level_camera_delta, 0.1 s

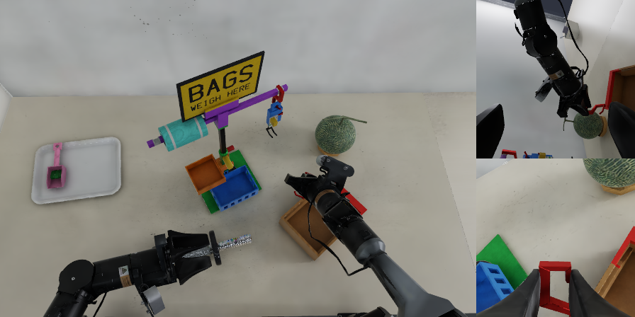R 181 867 352, -12 74 67, 90 36 -23, 22. L -67 716 140, 96 9 25, -1 96 -27, 83. Camera 1046, 0 90 43, 100 0 0

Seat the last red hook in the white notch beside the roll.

R466470500519482504478 L500500500500500500501
